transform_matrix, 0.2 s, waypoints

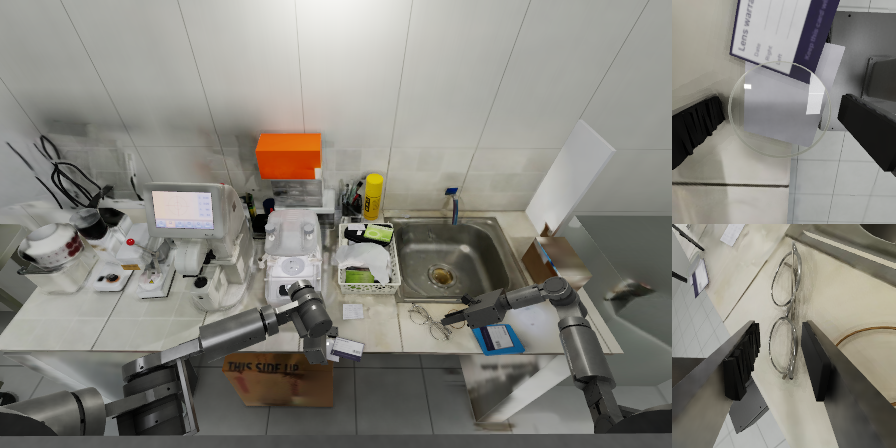R 521 -342 53, 9 70 -70, 64 -58 -50, 30. L 457 30 14, 0 -15 -99, -100 -3 0, 86. Base. Camera 55 -1 937, 70 -1 -71, 0 -100 0
right matrix: 0.763 0.640 0.089 0.521 0.406 -0.582 0.704 -0.342 0.503 -0.501 -0.704 0.053; gripper: 0.030
left matrix: 0.029 -1.000 0.000 0.457 -0.988 -0.029 -0.153 0.030 0.153 0.005 -0.988 0.014; gripper: 0.086
base: 0.000 0.000 0.000

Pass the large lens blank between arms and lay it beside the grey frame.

right matrix: 0.762 0.641 0.092 0.511 0.405 -0.583 0.704 -0.345 0.505 -0.500 -0.704 0.074
left matrix: 0.031 -1.000 0.000 0.458 -0.988 -0.031 -0.152 0.030 0.152 0.005 -0.988 0.013; gripper: 0.084
base: 0.000 0.000 0.001
